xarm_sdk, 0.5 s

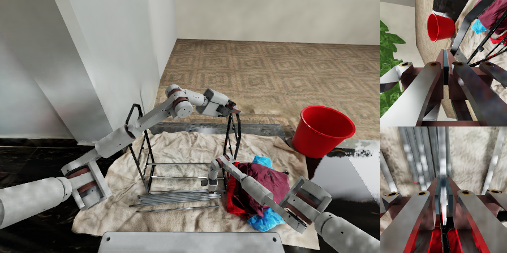R 586 -108 37, 11 -1 -99, 99 1 11, 9. L 671 -182 560, 40 -73 -55, -25 49 -84, 0. Base. Camera 113 1 1029, 71 0 -71, 0 -100 0
right.set_servo_cartesian([585.7, -107.7, 37.0, 173.5, 0.6, 90.4])
right.set_gripper_position(93)
left.set_servo_cartesian([670.7, -181.9, 559.5, -123.2, 0.5, -151.6])
left.set_gripper_position(0)
base.move(0.0, 0.0, 0.0)

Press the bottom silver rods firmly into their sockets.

right.set_servo_cartesian([584.0, -108.3, 36.9, 173.5, 0.5, 90.4])
right.set_gripper_position(64)
left.set_servo_cartesian([669.8, -181.0, 555.1, -125.0, 0.6, -151.9])
